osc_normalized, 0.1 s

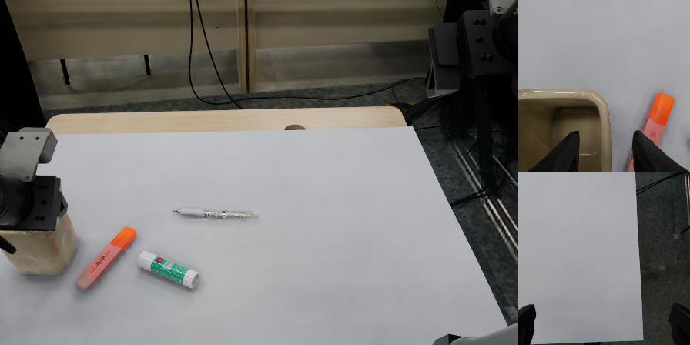R 268 -279 310, 46 -1 -89, -3 -100 0, 90. L 279 257 118, 59 -4 -80, -6 -100 0, 34. Camera -126 -25 578, 71 -3 -70, -4 -100 0

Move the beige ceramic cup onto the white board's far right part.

[0.000, 0.000, 0.000, 0.000, 0.000, 0.000, -1.00, 0.005, 0.000, -0.010, 0.000, 0.000, 0.000, 0.24]
